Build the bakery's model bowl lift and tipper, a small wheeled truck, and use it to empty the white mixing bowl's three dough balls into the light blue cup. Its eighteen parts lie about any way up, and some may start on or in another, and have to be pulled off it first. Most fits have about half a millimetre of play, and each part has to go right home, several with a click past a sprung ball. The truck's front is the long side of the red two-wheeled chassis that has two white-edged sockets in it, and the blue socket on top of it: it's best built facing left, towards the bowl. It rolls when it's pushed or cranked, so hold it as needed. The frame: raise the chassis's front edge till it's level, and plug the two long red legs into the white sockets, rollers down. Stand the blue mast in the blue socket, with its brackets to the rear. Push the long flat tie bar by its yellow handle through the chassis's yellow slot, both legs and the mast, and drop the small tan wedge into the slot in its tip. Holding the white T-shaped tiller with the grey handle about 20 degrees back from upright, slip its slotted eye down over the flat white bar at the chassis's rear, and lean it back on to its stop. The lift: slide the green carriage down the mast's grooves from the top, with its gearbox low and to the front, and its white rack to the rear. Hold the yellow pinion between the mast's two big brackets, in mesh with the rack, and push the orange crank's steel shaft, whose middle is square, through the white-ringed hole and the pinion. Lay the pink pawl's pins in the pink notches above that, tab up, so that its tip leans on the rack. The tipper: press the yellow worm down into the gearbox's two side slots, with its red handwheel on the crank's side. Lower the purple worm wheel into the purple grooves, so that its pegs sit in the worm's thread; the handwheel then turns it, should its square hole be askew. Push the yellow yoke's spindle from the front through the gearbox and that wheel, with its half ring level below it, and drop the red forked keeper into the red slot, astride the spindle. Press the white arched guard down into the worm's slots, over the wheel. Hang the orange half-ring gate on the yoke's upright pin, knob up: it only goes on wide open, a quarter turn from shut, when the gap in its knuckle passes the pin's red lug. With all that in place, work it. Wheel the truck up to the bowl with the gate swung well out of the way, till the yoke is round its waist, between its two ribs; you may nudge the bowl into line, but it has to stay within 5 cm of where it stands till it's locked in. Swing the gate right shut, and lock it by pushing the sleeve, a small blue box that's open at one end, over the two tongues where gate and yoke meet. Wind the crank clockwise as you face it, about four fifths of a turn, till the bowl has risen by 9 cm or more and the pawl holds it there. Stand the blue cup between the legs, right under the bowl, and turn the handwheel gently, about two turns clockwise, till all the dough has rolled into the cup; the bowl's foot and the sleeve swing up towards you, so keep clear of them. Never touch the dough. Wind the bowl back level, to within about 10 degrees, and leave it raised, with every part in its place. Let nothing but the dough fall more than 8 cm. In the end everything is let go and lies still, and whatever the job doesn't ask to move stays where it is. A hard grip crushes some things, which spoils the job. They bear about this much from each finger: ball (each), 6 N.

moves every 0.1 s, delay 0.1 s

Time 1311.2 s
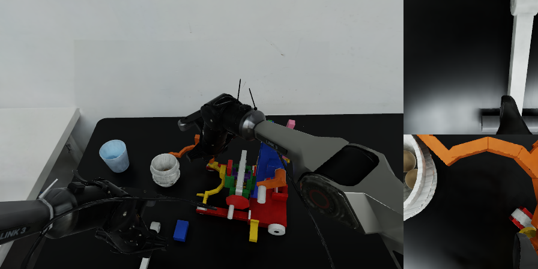C548 R498643354492598519585496553020 L462644294502600507599500484034

R503516495496498496490
R503518495496498496490
R504520494496498496490
R505522493496498495490
R506523491495498495490
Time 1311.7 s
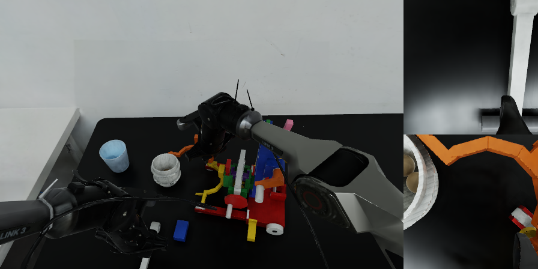C548 R498645354494598517585496552020 L462644294502600507599500484034

R507516493496499496490
R506510494497499497490
R507512493496499496490
R507512493496499497490
R507511493496499497490
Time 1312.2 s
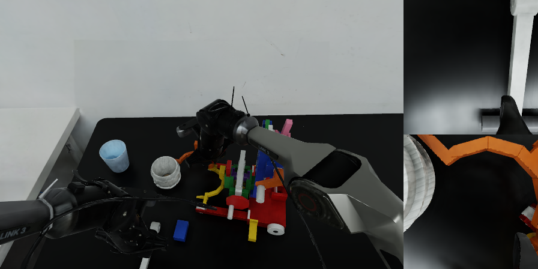C548 R498648353495599516584496553020 L462644294502600507599500484034

R507511494498499497490
R507511494499499498490
R505509495500499499490
R505506496501500500490
R504505496
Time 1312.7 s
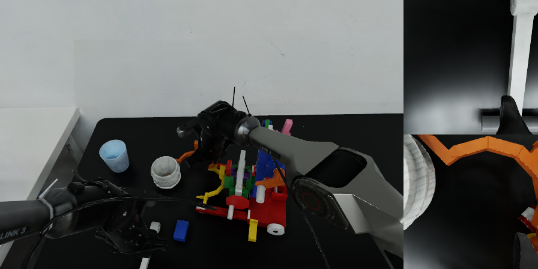C548 R498648353494598518584495554020 L462644294502600507599500484034

R504506496
R505506496
R505506496
R505506496
R505506496
R505506496
R504506496
R504505496
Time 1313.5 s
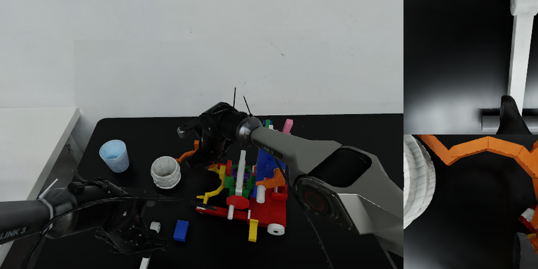C548 R498648353493598519584495554020 L462644294502600507599500484034

R504505496
R503505497 L500511500
R503505497 L501520500
R503504497 L500524500
R502504497 L500522500
R502504498 L499518499
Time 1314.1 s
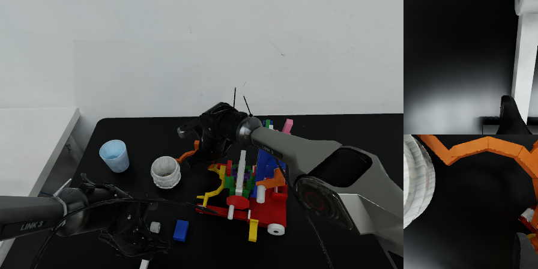C548 R498648353493598519584495554020 L462649294501600505599500484034

R502504498 L499515499
R502504498 L499513499
R502504498 L499512499
R502504498 L499511499
R502503498 L498508498
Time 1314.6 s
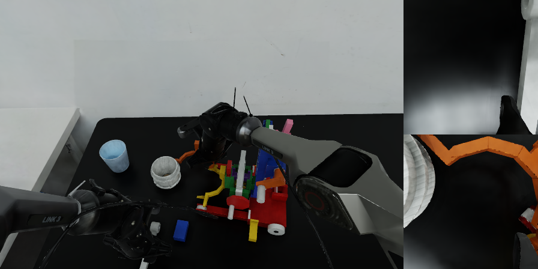C548 R498648353493598519584495554020 L462655295501600506599500484034

R502503498 L498508498
R501503498 L498509498
R501503498 L499508498
R501503498 L499505497
R501503498 L498503497
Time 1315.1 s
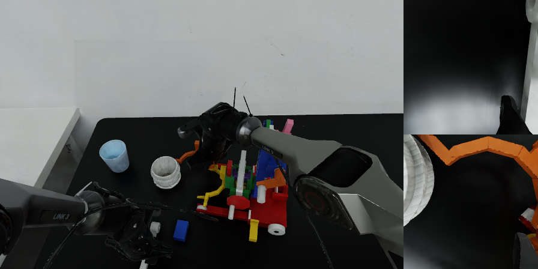C548 R498648353494598519584495554020 L462657295501600506599500484034

R501503498 L498502497
R501503498 L498502497
R501503498 L498502498
R501503498 L499501498
R501503498
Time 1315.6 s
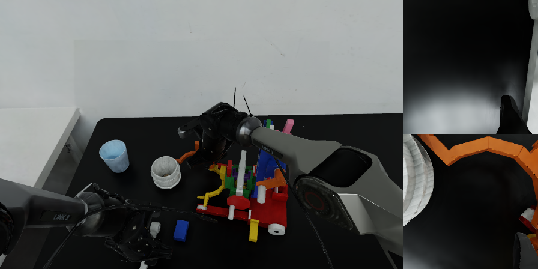C548 R498648353494598519584495554020 L462658294501600506599500484034

R501503498
R501503498
R501503498
R501503498 L500500500500500500466
R501503498 L500500500500500500466
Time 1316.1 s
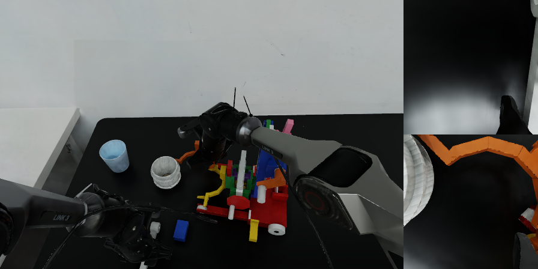C548 R498648353494598519584495554020 L462658294501600506599500484027

R501503498 L500500500500500500481
R501503498 L500500500500500500487
R501503498 L500500500500500500487
R501503498 L500500500500500500487
R501503498 L500491500
R501503498 L500482500
R501503498 L500475500
R501503498 L500471500
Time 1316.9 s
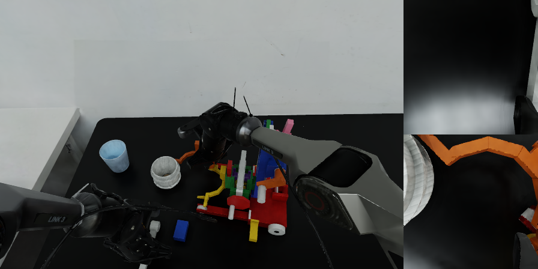C548 R498648353494598519584495554020 L461656294501600507599500484014

R501503498 L501478502
R501503498 L502486503
R501503498 L503492503
R501503498 L503494503
R501503498 L502495503
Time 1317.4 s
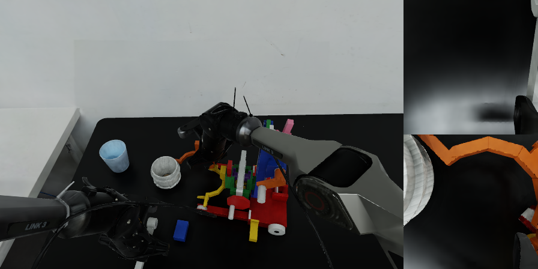C548 R498648353494598519584495554020 L461650294501600506599500484014

R501503498 L501497502
R501503498
R501503498
R501503498
R501503498
R499501500500504501490
R498498501501508501490
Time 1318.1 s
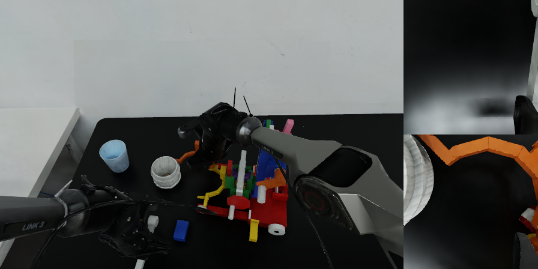C548 R498648353494598519584495554020 L462649294501600507599500484014

R497498502501512502490
R497498502501513502490
R497498502501513502490
R497498502501513502490
R497498502501514502490
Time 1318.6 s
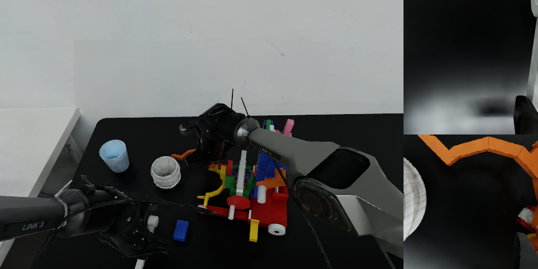C548 R498648353496598521591495540020 L462649294501600507599500484014

R497498502501514502490
R497498502501510501490
R497498502501505501490
R497498502501502501514
R497498502501500502506
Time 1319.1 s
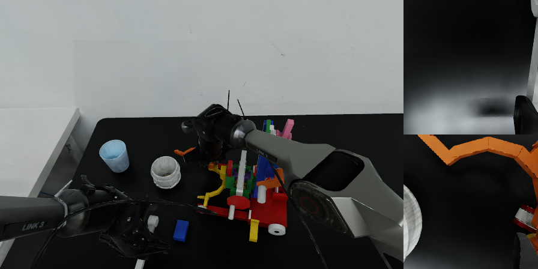C548 R498648354499598521596495528020 L462649294501600507599500484014

R496498502
R494493503502500502500
R494493502502500502500
R495493503502500503500
R495494503502500502500
R497484499
R497475497
R498467494
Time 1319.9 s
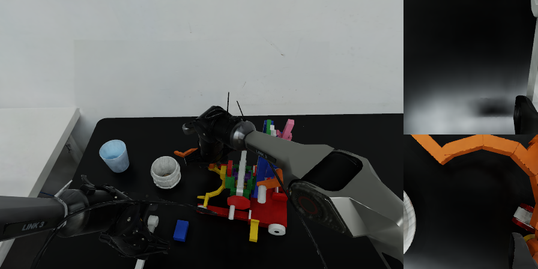C548 R499649353500598521596494527026 L462649294501600507599500484014

R498462493
R497456491501503505500 L504495503500495497490
R496453489501507508500 L508490506501491494490
R496450488501509509500 L511487507502488492490
R495449488501511511540 L512485508501486491490
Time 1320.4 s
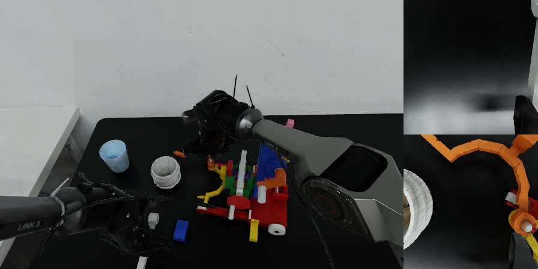C548 R499636350497598521597498523025 L463647296505600508599496489014

R495449487501512513540 L513483508501485490490
R496458489501511512540 L511486507501487492490
R495459489500512513529 L512484508500486490490
R495458489500514515516 L513482509500483488490
R495455488500516516505 L515478511500481486490
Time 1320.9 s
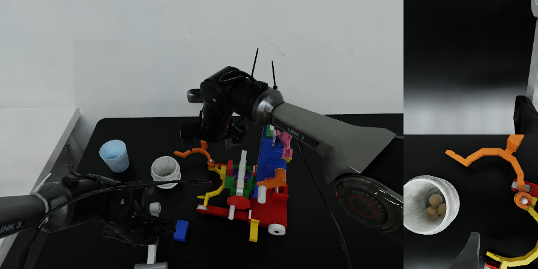C548 R497619346487597522599512506084 L468641299516598511598483507014

R495454488500516518500 L517476512500481485490
R495455490500516518500 L517475513500481485490
R495456490500516519500 L517474513500481485490
R496458491499517519500 L516474514499482484490
R498459492499517519500 L516473514499482483490
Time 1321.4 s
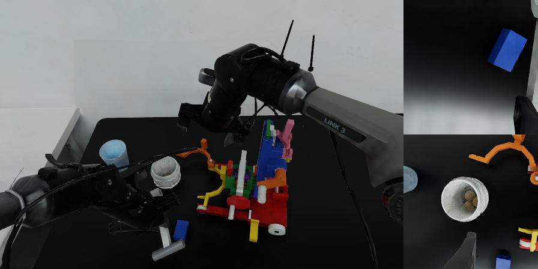C548 R495604341473593524593532483087 L475631305531593518588464530014

R499459493499517519500 L515472515499482483490
R499459492498517519500 L515470515499483483490
R499459492498517519500 L514469516498483482490
R499460491498516519500 L513469516498483482490
R500460491497516519500 L512468516498484482490
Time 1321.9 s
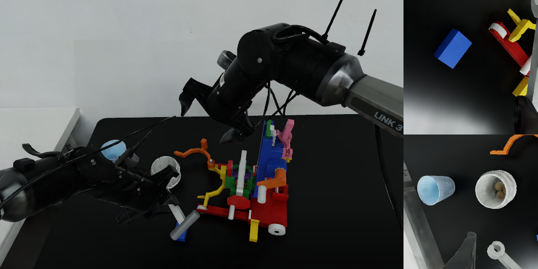C548 R495590336458587528577550460087 L480619311547584526569446549014

R501460490497516520500 L512468517498484481490
R503460490496516520500 L511467517498484481490
R503460489496515520500 L510466518498485481490
R504460488496515520500 L508465518498485481490
R504460487496515520500 L506465519498485480490
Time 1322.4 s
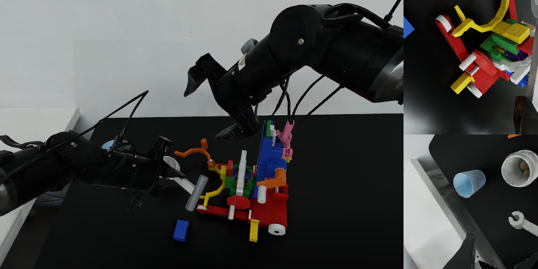C548 R496577331446578532553561441087 L484606319560572536541434562014

R505459485495514520500 L505465519497485480490
R506459484494514520500 L504465519497486480490
R505469490497510515500 L502465520497486480490
R503480496500505509500 L500465520497487479490
R502488501502502505500 L500476514498491485490
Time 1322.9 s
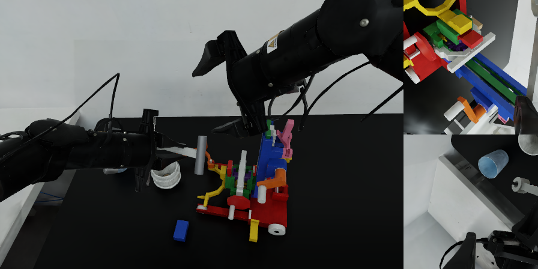C548 R498565325436568536528564428087 L485593327568556547510429570014

R502492502502501503500 L499478512498492487490
R502491502503501502500 L499480512498492488490
R501491502503501502500 L498479513498492487490
R501492502503501502500 L498484509499494490490
R501494502 L498486508499495492490
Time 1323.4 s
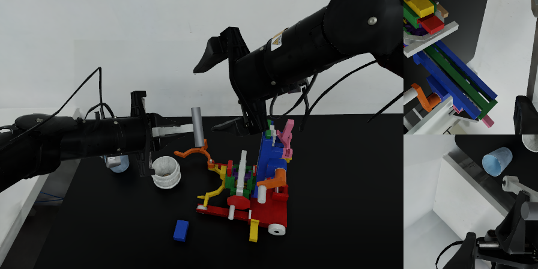C548 R498564326435566537525565428087 L484585332571545555489431571014

R501497501 L498488507499496493490
L498488507499496493490
L498489507499496493490
L498490506499497493490
L498490506499497493490
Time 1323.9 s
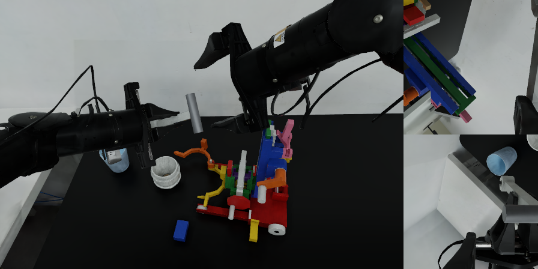C548 R498563326434565538524566429087 L483581335571540558480433571014

L498491506499497494490
L499493505499498495490
L500496503499499497490
L500498502
hold
